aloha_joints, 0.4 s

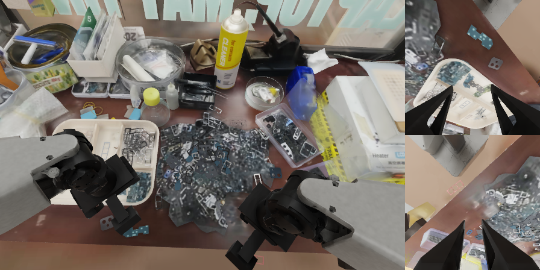R joints -39 -54 75 119 35 -19 80, 368 -151 90, -1 0 -100, 71 71 -1, 33. L joints 52 52 -86 -108 -30 8 73, 444 161 68, 1 0 -100, -61 79 0, 74. Camera 323 -8 586, 45 -6 -89, -4 -100 5
[0.911, 0.905, -1.503, -1.883, -0.516, 0.132, 1.269, 0.82, -0.684, -0.949, 1.311, 2.084, 0.613, -0.335, 1.398, 0.36]

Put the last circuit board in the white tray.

[0.913, 0.904, -1.623, -2.010, -0.694, -0.133, 1.250, 0.90, -0.684, -0.949, 1.311, 2.084, 0.613, -0.335, 1.398, 0.37]
